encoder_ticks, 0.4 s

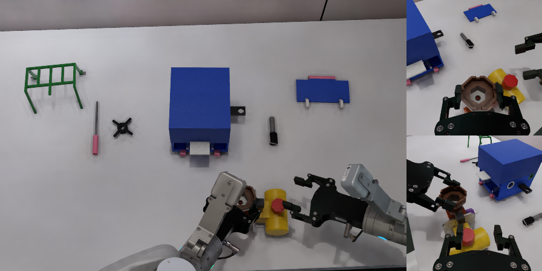R joints 31 76 -56 -100 61 -4 35, 442 -223 113, 50 79 -34, 84 -54 -1, 46. L joints -43 21 71 -111 -77 35 55, 442 -120 112, 70 -51 -50, -57 -82 2, 52. Camera 114 -25 1039, 45 -4 -89, -9 -100 0
2400,2913,1413,915,2741,1998,2451,46,1555,2282,2852,789,1169,2443,2675,52

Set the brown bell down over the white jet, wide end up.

2400,2913,1413,915,2741,1998,2451,45,1563,2285,2863,797,1187,2427,2661,11
